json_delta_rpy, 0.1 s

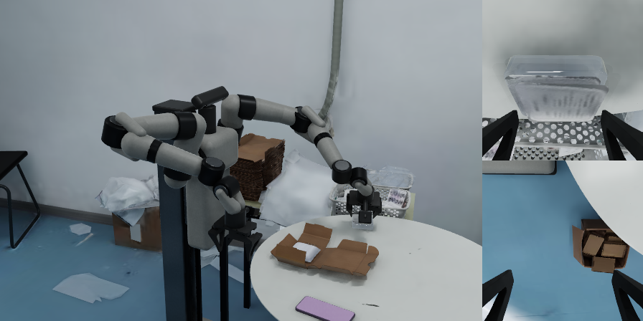R 318 -328 125, -4 3 -100, 100 1 -4, 89. L 513 251 38, -13 40 -91, -95 -32 0, 72. Base. Camera 952 -1453 865, -45 82 -34, 88 48 0

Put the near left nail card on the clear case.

{"left": {"position": {"x": 1.0, "y": 1.9, "z": 11.4}, "rotation": {"roll": -0.1, "pitch": -0.6, "yaw": -0.3}, "grip": 0.82}}
